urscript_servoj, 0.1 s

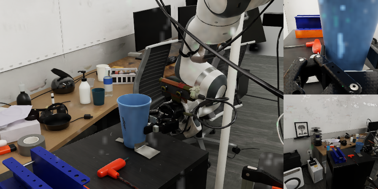R joints -27 66 -20 -90 85 67 21, 534 -154 305, 37 93 1, 93 -37 -1, 72. Camera 171 517 674, 43 -84 -34, -89 -46 0
servoj([-0.4752, 1.1580, -0.3566, -1.5644, 1.4848, 1.1742, 0.3719])
rq_move(48)

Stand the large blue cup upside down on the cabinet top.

servoj([-0.4712, 1.1155, -0.3639, -1.5968, 1.4764, 1.1685, 0.3781])
rq_move(163)
